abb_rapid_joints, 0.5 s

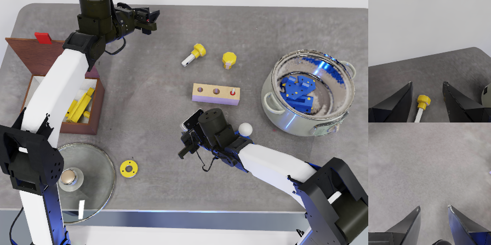R joints 39 101 53 4 -4 -5, 347 -13 59, 50 49 -72, 70 -71 0, 30. L joints -13 120 113 -14 24 -9, 582 89 285, 72 -60 -35, -52 -80 30, 33. Camera 2 1 882, 41 0 -91, 1 -100 1
T_ROB_R: MoveAbsJ [39.3,101.3,53.4,4.3,-3.8,-5.2], vmax, fine, tool0;
T_ROB_R: g_MoveTo 29.6;
T_ROB_L: MoveAbsJ [-13.3,119.5,112.5,-13.9,24.4,-8.7], vmax, fine, tool0;
T_ROB_L: g_MoveTo 33.3;

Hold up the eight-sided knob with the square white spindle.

T_ROB_R: g_MoveTo 30.5;
T_ROB_L: MoveAbsJ [-14.4,125.0,109.8,-7.9,24.4,0.0], vmax, fine, tool0;
T_ROB_L: g_MoveTo 32.5;
